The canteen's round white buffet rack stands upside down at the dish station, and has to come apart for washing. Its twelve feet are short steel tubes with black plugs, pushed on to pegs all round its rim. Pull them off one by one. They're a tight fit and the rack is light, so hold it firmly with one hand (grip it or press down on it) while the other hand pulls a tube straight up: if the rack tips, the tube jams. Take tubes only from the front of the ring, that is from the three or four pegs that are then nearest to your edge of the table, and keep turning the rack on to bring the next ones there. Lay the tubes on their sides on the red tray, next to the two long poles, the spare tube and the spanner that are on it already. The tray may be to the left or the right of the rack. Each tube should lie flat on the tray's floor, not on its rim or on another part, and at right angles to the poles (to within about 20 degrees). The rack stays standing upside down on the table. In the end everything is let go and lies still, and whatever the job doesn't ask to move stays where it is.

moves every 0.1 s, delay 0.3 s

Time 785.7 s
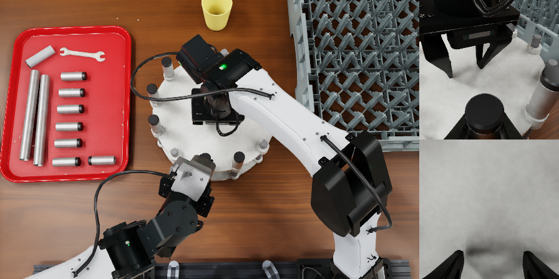C573 R506703325491599509600509503047 L504685300542532585590499456022

R520551486489500489500 L499520498496500506490
R520551486489500489500 L499518498497501505490
R520551486489500489500 L499514498498501504490
R520551486489500489500 L499511498498501502490
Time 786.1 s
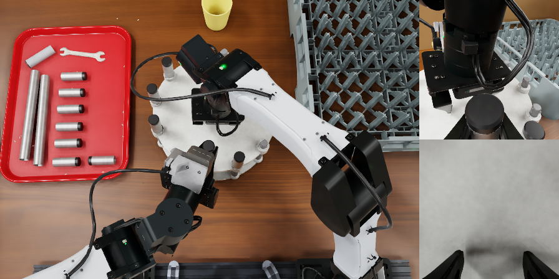C573 R506703325491599509600509503047 L506675302543523588590493458022

R520551486489500489500 L500506499
R520551486489500489500 L500503499
R520551486489500489500 L501502499
R520551486489500489500 L501502499
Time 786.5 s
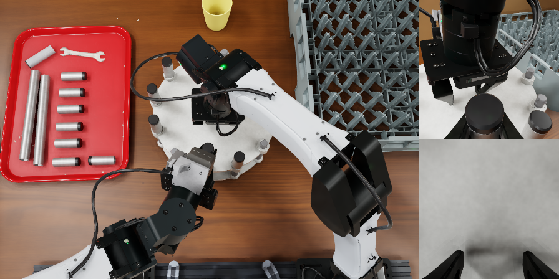C573 R506703325491599509600509503047 L506678301542526587591496458022

R520551486489500489500
R520551486489500489500
R520551486489500489500 L498501499497498498490
R520551486489500489500 L494501499494495496490
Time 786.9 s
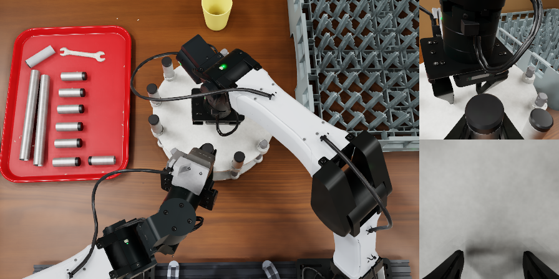C573 R506703325491599509600509503047 L506678301542526587591496458022

R520551486489500489500 L490497500490489491490
R520551486489500489500 L488488502488485486490
R520551486489500489500 L486478504488481481490
R520551486489500489500 L484474506489479478490
R520551486489500489500 L480476507488477477490
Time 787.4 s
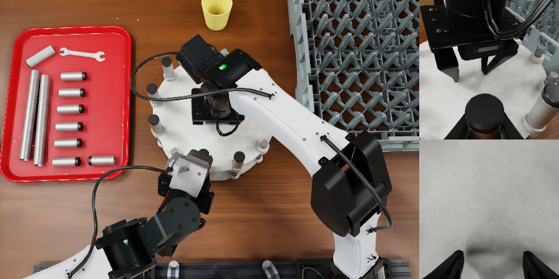C573 R506703325491599509600509503047 L502686299535540584593495464022

R520551486489500489500 L478479507488477478490
R520551486489500489500 L476480509488477478490
R520551486489500489500 L477481509488478478490
R520551486489500489500 L477484509488479478490
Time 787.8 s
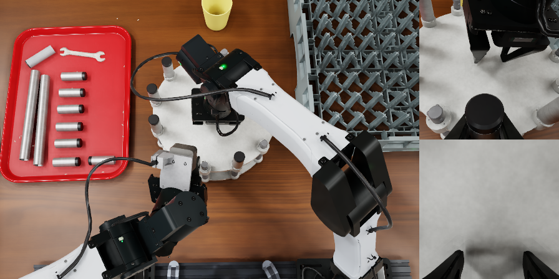C573 R506703325491599509600509503047 L495685299523552582597480485022

R520551486489500489500 L478486508487480478490
R520551486489500489500 L477489509487481479490
R520551486489500489500 L478490509487482480490
R520551486489500489500 L479494510487483481490
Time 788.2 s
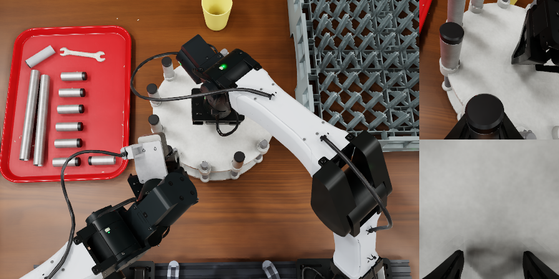C573 R506703325491599509600509503047 L484686301511563577594467513022

R520551486489500489500 L480497511487484482490
R520551486489500489500 L480500512486485483490
R520551486489500489500 L480501513486486483490
R520551486489500489500 L481502515487486483490
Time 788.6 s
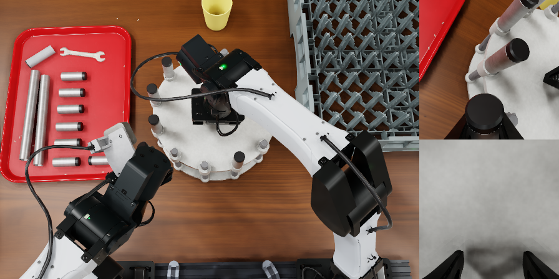C573 R506703325491599509600509503047 L473687303505574567581458540022

R520551486489500489500 L481503516487487484490
R520551486489500489500 L481504517487487484490
R520551486489500489500 L481505518487486485490
R520551486489500489500 L481507518488486486490
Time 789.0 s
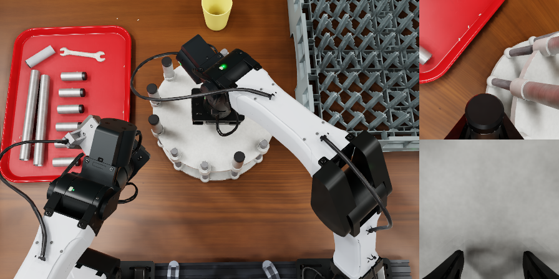C573 R506703325491599509600509503047 L463693306504586551565459564022

R520551486489500489500 L481507520489486486490
R520551486489500489500 L480509520488485486490
R520551486489500489500 L480510521488485487490
R520551486489500489500 L481512521488484487490
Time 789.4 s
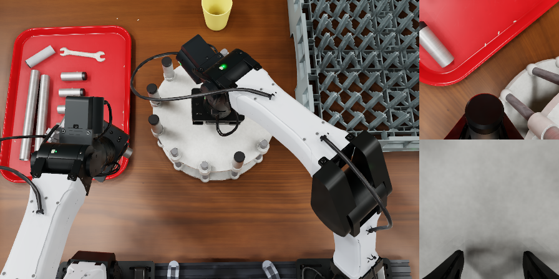C573 R506703325491599509600509503047 L455699309507593536549465580022

R520551486489500489500 L481512520488484488490
R520551486489500489500 L482514520488483488490
R520551486489500489500 L483515519488483488490
R520551486489500489500 L485517518487482488490
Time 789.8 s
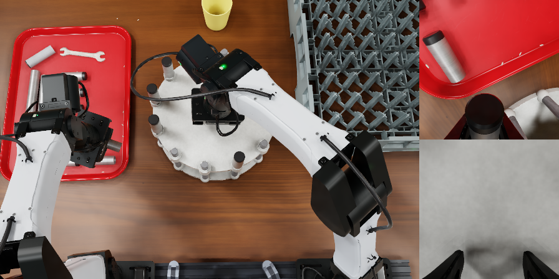C573 R506703325491599509600509503047 L447706313515597519528478594022

R520551486489500489500 L487518517487482489490
R520551486489500489500 L490518516490484491490
R520551486489500489500 L492517514493487493490
R520551486489500489500 L494511511496491495490
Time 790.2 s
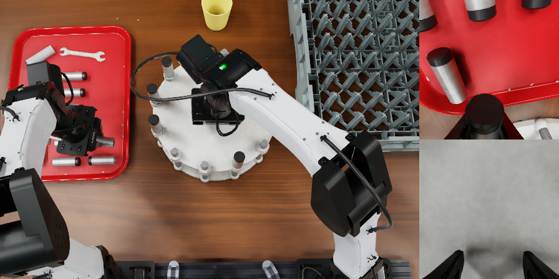C573 R506703325491599509600509503047 L443713316524597506511492599022

R520551486489500489500 L495509510499494497504
R520551486489500489500 L496508510501496499500
R520551486489500489500 L496509509502497499490
R520551486489500489500 L497509508
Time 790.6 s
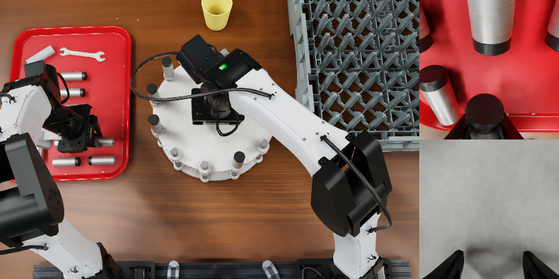C573 R506703325491599509600509503047 L441720317530595498499502600022

R520551486489500489500 L498510505
R520551486489500489500 L498511502500498500504
R520551486489500489500 L499512501
R520551486489500489500 L499512500499498499490
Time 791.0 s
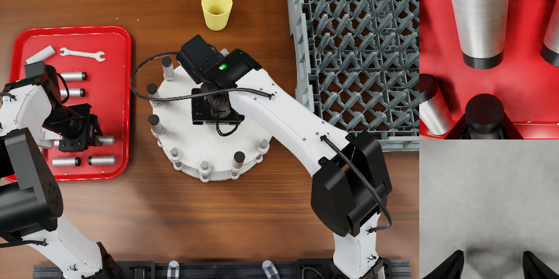C573 R506703325491599509600509503047 L441722319531595500498501600022

R520551486489500489500 L498509501
R520551486489500489500 L499506501
R520551486489500489500 L498504501500499500504
R520551486489500489500 L498503502
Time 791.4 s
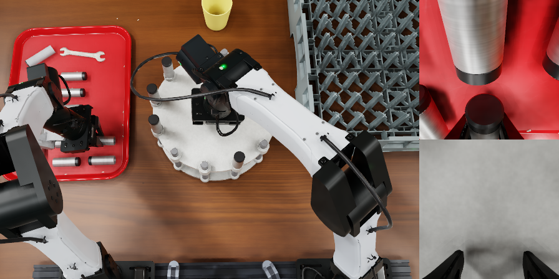C573 R506703325491599509600509503047 L441725319531595500498501600022

R520551486489500489500 L498503502500499500490
R520551486489500489500 L498503502
R520551486489500489500 L498503501
R520551486489500489500 L499502501500499500504
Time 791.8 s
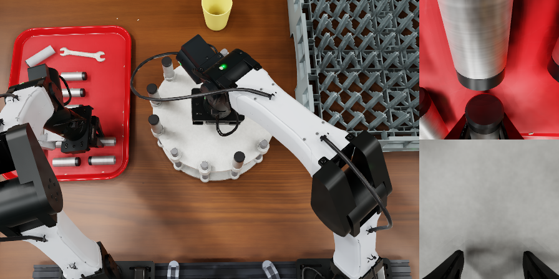C573 R506703325491599509600509503047 L441725319531595499498501600022

R520551486489500489500
R520551486489500489500 L500501500500499500490
R520551486489500489500
R520551486489500489500
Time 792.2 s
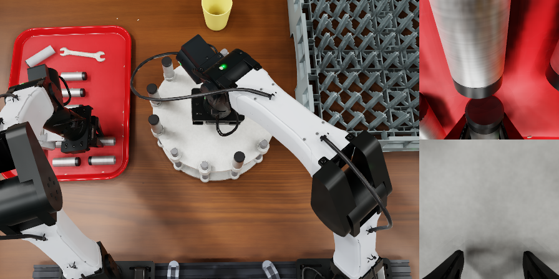C573 R506703325491599509600509503047 L440726319531595500497501600022

R520551486489500489500 L500500499499500500504
R520551486489500489500
R520551486489500489500 L500500500500500500490
R520551486489500489500 L500499501500500500514
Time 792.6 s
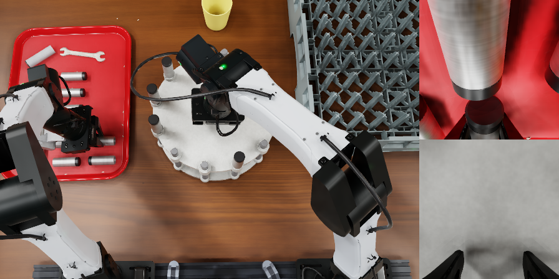C573 R506703325491599509600509503047 L440726319531595500496501600022

R520551486489500489500 L500499500500500500515
R520551486489500489500 L498482506506500502510
R520551486489500489500 L495466513513500504500
R520551486489500489500 L503454510517505507500
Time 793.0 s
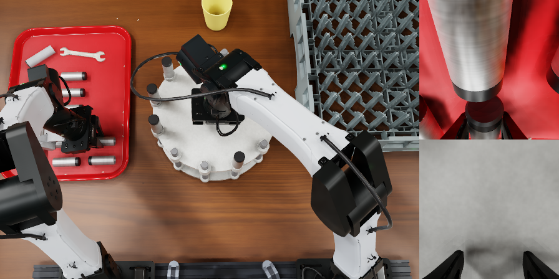C573 R506703325491599509600509503047 L440726319531595500496501600035

R520551486489500489500 L511449504519510509500
R520551486489500489500 L520455495518515511500
R520551486489500489500 L525462490517519513500
R520551486489500489500 L525466487518520514500
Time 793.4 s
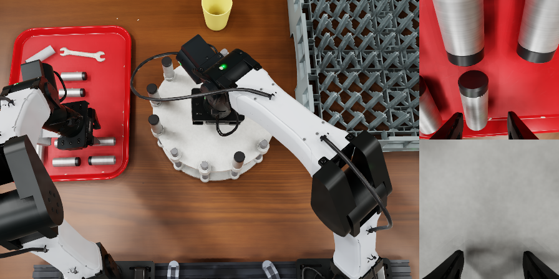C573 R506703325491599509600509503047 L441716321527595512498488599035

R520551486489500489500 L524467486519520515500
R520551486489500489500 L524468485519520515500
R520551486489500489500 L524470484518519516500
R520551486489500489500 L525473484518519516500
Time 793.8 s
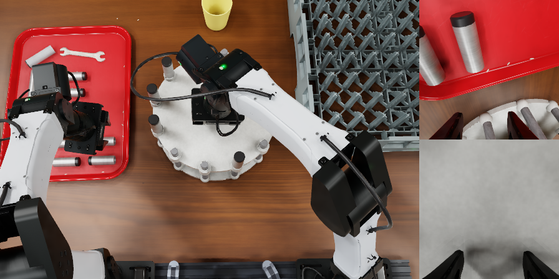C573 R506703325491599509600509503047 L450705317522594525518471594035

R520551486489500489500 L525475483518518516500
R520551486489500489500 L524476482518517516500
R520551486489500489500 L524477482519517516500
R520551486489500489500 L524478483519516516500
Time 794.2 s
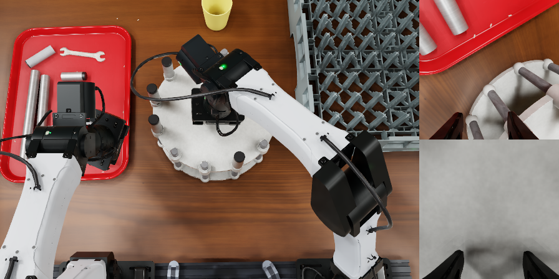C573 R506703325491599509600509503047 L461696311517591538541458581035

R520551486489500489500 L523479483519516516500
R520551486489500489500 L522480484520514516505
R520551486489500489500 L521480485521513515505
R520551486489500489500 L520481486521512515500
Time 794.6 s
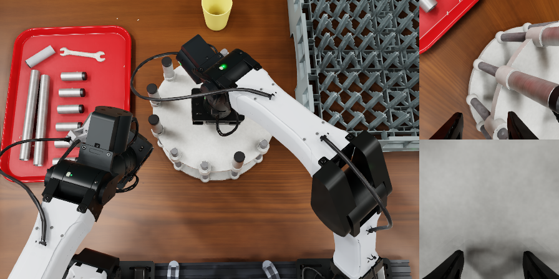C573 R506703325491599509600509503047 L471690305516585549560452564035

R520551486489500489500 L520481488521511515500
R520551486489500489500 L520482490521511514500
R520551486489500489500 L519482491522510513500
R520551486489500489500 L518482492523510513500
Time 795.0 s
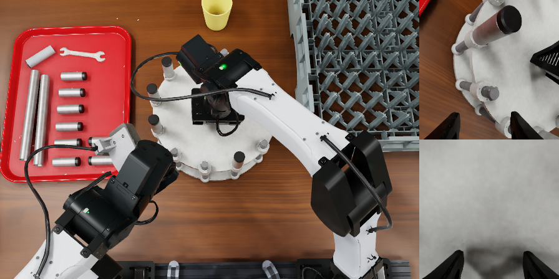C573 R506703325491599509600509503047 L484685297519576562580452535040

R520551486489500489500 L519483493523511513500
R520551486489500489500 L519484495523511513500
R520551486489500489500 L518488496523512515500
R520551486489500489500 L518490498523513516500
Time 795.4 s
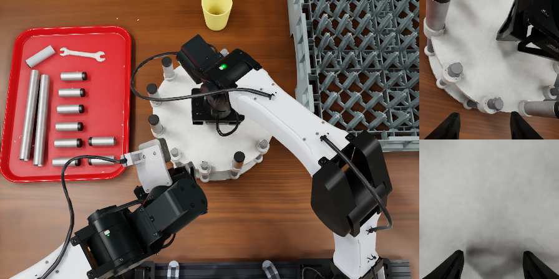C573 R506703325491599509600509503047 L495681292524566572589455511040

R520551486489500489500 L518492499523514516500
R520551486489500489500 L517496501523515517500
R520551486489500489500 L516499501522515519500
R520551486489500489500 L515504504522516521505
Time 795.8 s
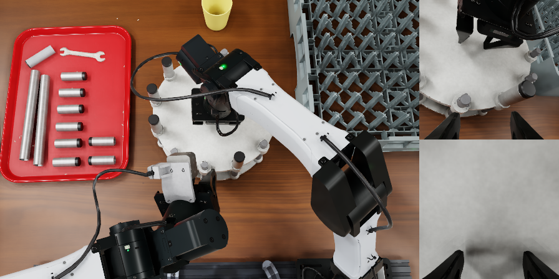C573 R506703325491599509600509503047 L504679290531554578592461491040

R520551486489500489500 L516507506522517521505
R520551486489500489500 L514513510521517522500
R520551486489500489500 L513519512520517523500
R520551486489500489500 L508516507514513520500
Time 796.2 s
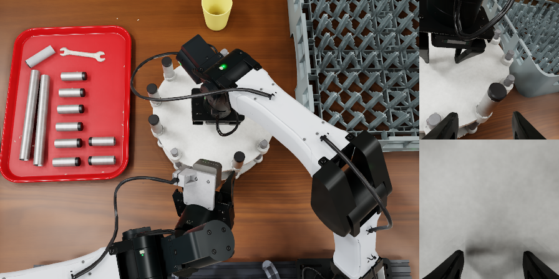C573 R506703325491599509600509503047 L513678291540540583591473469043

R520551486489500489500 L506517506508510516500
R520551486489500489500 L507512508505506509500
R520551486489500489500 L507511510503504506500
R520551486489500489500 L505512507502503505500
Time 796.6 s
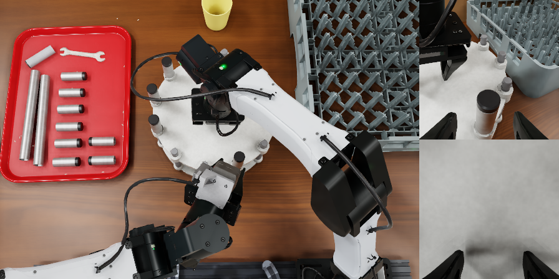C573 R506703325491599509600509503047 L517684295546533583588494453044

R520551486489500489500 L504508505502502503500
R520551486489500489500 L503505503502502503500
R520551486489500489500 L502504504501502502500
R520551486489500489500 L502504505
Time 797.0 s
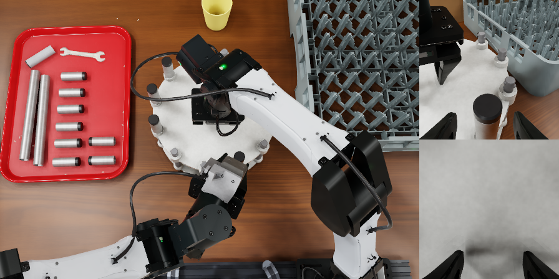C573 R506703325491599509600509503047 L519687298546533583588497452044

R520551486489500489500 L503504505
R520551486489500489500 L503506504
R520551486489500489500 L502503502
R520551486489500489500
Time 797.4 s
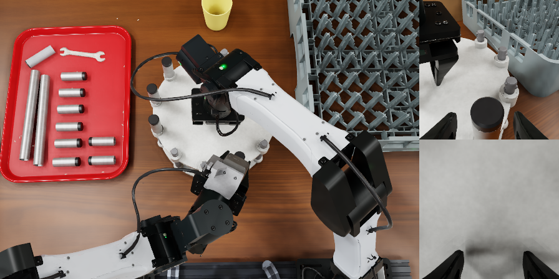C573 R506703325491599509600509503047 L520689300546533582587497452044

R520551486489500489500
R520551486489500489500 L499498500
R520551486489500489500 L499498500
R520551486489500489500
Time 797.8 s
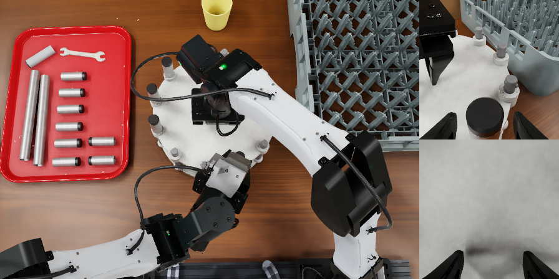C573 R506703325491599509600509503047 L521690301547534582587498451044

R520551486489500489500
R520551486489500489500
R520551486489500489500
R520551486489500489500
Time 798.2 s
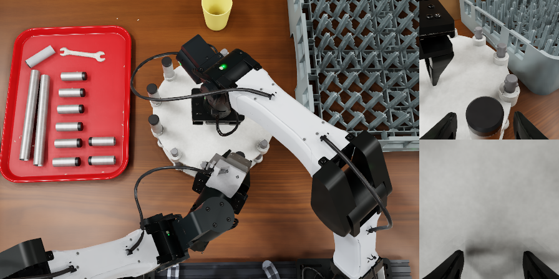C573 R506703325491599509600509503047 L521690301547533582587500450044

R520551486489500489500
R520551486489500489500 L500498500
R520551486489500489500
R520551486489500489500
R520551486489500489500
R520551486489500489500 L500499500500500500475
R520551486489500489500 L500499500500500500475
R520551486489500489500 L500499500500500500478
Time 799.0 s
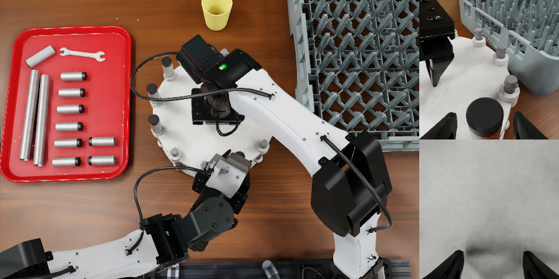C573 R506703325491599509600509503047 L521690301547533582587500450044

R520551486489500489500 L500499500500500500487
R520551486489500489500 L502494501501499499488
R520551486489500489500 L503489502502499497488
R520551486489500489500 L504482503503499495490
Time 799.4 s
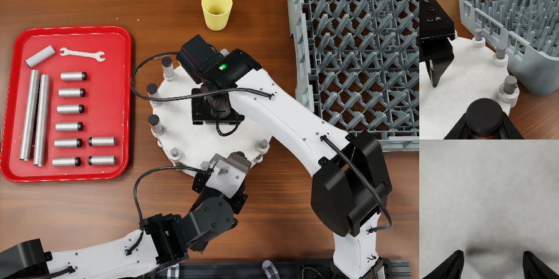C573 R506703325491599509600509503047 L521690301547533582587499450022

R520551486489500489500 L505475504504498493490
R520551486489500489500 L505468504504498493490
R520551486489500489500 L505460505504498492490
R520551486489500489500 L505455505504498492490
R521551487489500489500 L505450505505498491490
R521551487489499489500 L507451506506498489490
R521551487489499488500 L508451507507497488490
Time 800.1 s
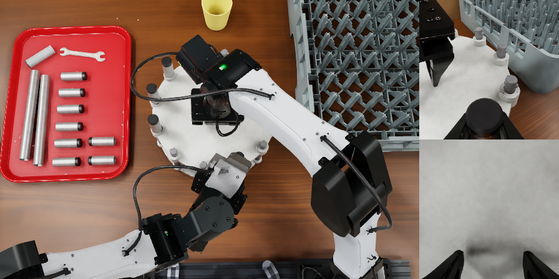C573 R506703325490599509599510503047 L520690300547536581586501450022

R521551488489499488500 L509453507507497488490
R521551488489499488500 L509453507507497488490
R521551488489499488500 L508453508507497488490
R522551488489499488500 L508453508507497488490
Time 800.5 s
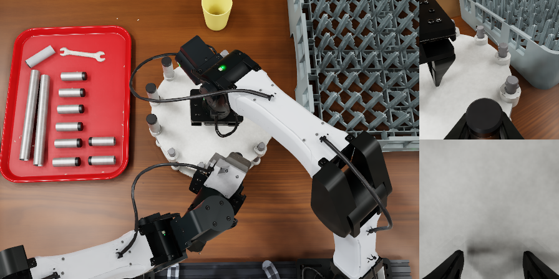C573 R506703325489599509599510503047 L519689300546537581586502449022

R522551488489499488500 L508456508506497488490
R521551487489500489500 L507472505504498492490
R521551487489500489500 L499516499498500505490
R521551487489500489500 L499534497495501510490
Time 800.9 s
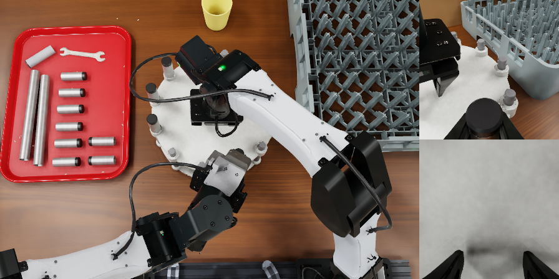C573 R506703325490599509599510503047 L521679301548528583587496451022

R521551487489500489500 L499530496496502509490
R521551487489500489500 L499523496497502506490
R521551487489500489500 L499513497498501503490
R521551487489500489500 L501506498
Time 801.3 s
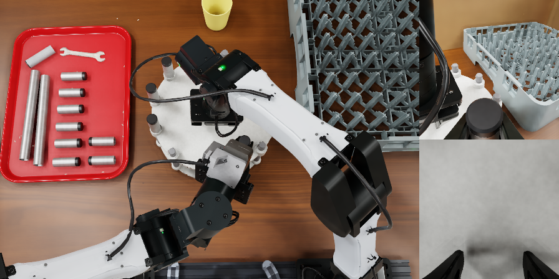C573 R506703325490599509599510503047 L522672303547523585588493453022

R521551487489500489500 L502503498
R521551487489500489500 L501502499
R521551487489500489500
R521551487489500489500
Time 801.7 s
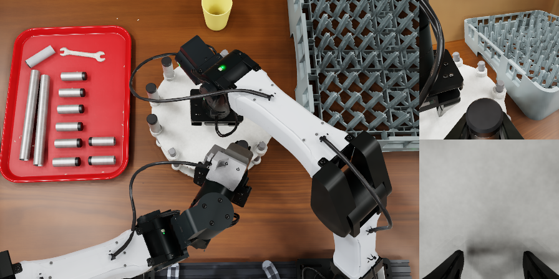C573 R506703325490599509599510503047 L521677302547526584588496453022

R521551487489500489500
R518542489489500489500 L496500499496497498490
R514534491489500489500 L491500498492494496490
R511527492489500488500 L486494497489488490490
R508518495491500490500 L483482499488483483490
R506510499493500492500 L479474501488479478490
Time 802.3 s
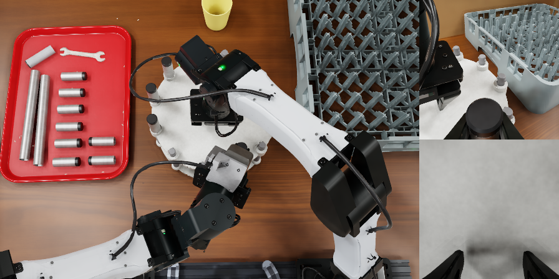C573 R506703325491599507600509503047 L520682301544534583588498453022

R503501502495500494500 L476472502487477476490
R502491499497505495500 L472474502487477476490
R500481497499510498500 L470476502488477476490
R497475490502518500506 L468479502488476476490
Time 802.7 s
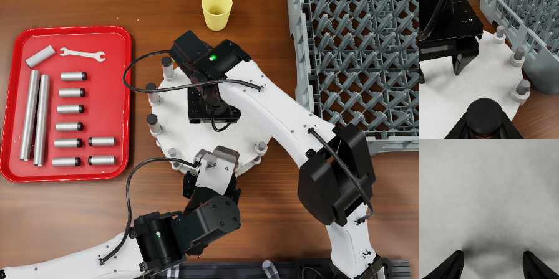C573 R506703325497600501600503503047 L513684299535545582593489466022

R495474484503523500506 L466481504487476477490
R495476473503527500509 L465484504487477477490
R494473469504529501507 L466487504487478477490
R496474465505531501506 L466491504486479478490
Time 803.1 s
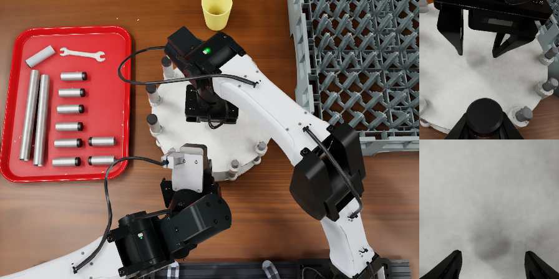C573 R505700321501600495599498490053 L499684297521557579596474494022

R498480463504532501500 L467494504486480479490
R500488464503533500500 L469496505486482480490
R500492467503533500500 L470498506486483481490
R501496473503533501500 L472499510485485482490
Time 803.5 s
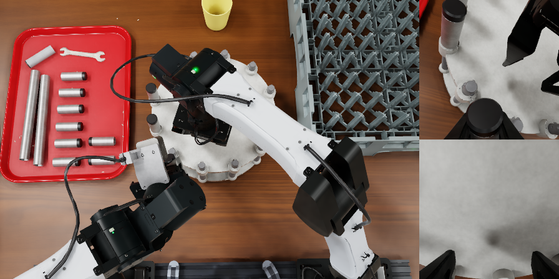C573 R502696311501600496595498468061 L486686297512567573591463519022

R502498477503533501500 L474500512486486482490
R503502485503530501500 L477501516486487483490
R504505491503526501500 L479504519486489484490
R505509496503517501500 L480505523486490485490
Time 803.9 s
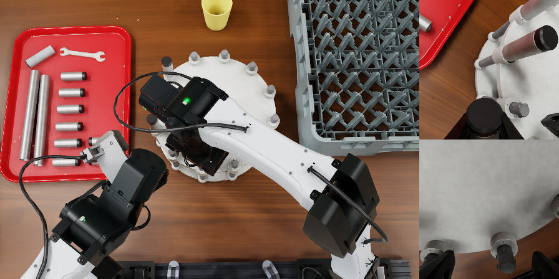C573 R500696299501600497579497438061 L470690299506579561573455551022

R507510497502510500500 L480505525487490486490
R507506498502505501500 L481504528488489486490
R506503499502503501500 L480504530488489486490
R505501499503501501494 L479506531488488487490
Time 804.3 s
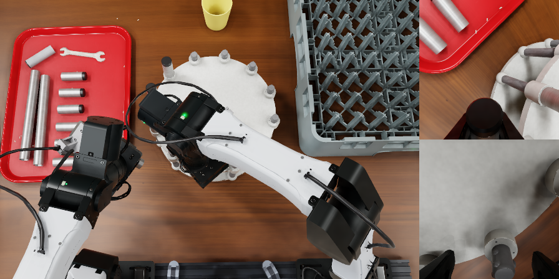C573 R499701297501600497566497425061 L461696304506589546557460571022

R506501499502501501494 L479507533489487488490
R507501498 L479509533489486488490
R507500497 L478511534488484488490
R507500497 L478513534488483488490
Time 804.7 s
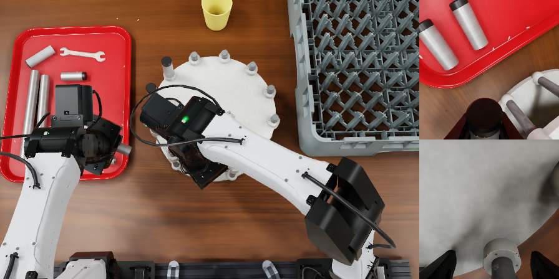C573 R499703297500600498563498423058 L453702311511595529540469586022

R507500497 L478515534488482489490
R507500497 L480516532488482489490
R507500497 L481517530488481489490
R505500498 L487510522493486492490
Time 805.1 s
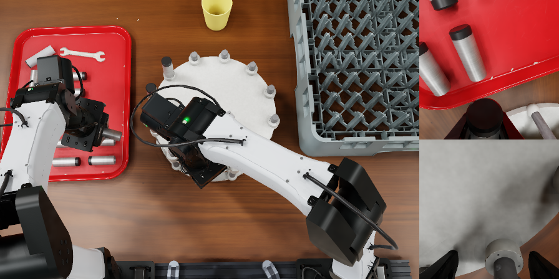C573 R499703297499600499563500422056 L445710321520597511520485597022

R503500500 L490510518495488494490
R502500501 L492509516495490495490
L491510516496490495490
L493512512498493497490
